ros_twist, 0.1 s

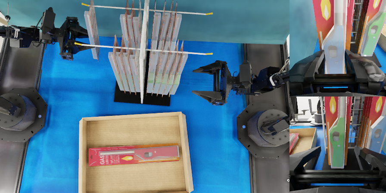R 136 -184 151, 3 100 1, 100 -3 0, 70. L 265 195 156, -1 -99 -10, -100 1 0, 36. Camera -141 -16 916, 27 1 -96, 6 -100 1

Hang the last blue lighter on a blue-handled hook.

right_twist: {linear: {x: 0.000, y: 0.000, z: 0.000}, angular: {x: 0.00, y: 0.00, z: 0.00}}
right_gripper: {position: 0.070}
left_twist: {linear: {x: 0.003, y: -0.104, z: 0.005}, angular: {x: -0.12, y: -0.01, z: 0.04}}
left_gripper: {position: 0.000}
